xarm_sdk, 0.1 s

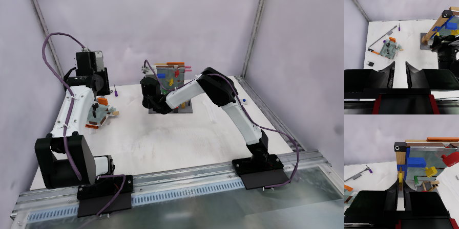R 432 80 175, 99 -15 0, -15 -99 1, 9. L 288 291 268, 90 -4 -44, -4 -100 0, 30. Camera -472 137 727, 76 -14 -63, -17 -98 0
right.set_servo_cartesian([431.6, 80.4, 174.6, 56.6, -89.6, 115.0])
right.set_gripper_position(83)
left.set_servo_cartesian([287.8, 291.1, 268.4, 179.7, -63.8, -2.1])
left.set_gripper_position(285)

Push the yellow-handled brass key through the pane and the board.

right.set_servo_cartesian([434.3, 80.0, 177.3, -24.6, -89.2, 196.1])
right.set_gripper_position(0)
left.set_servo_cartesian([287.8, 291.1, 268.3, 179.7, -63.7, -2.1])
left.set_gripper_position(288)
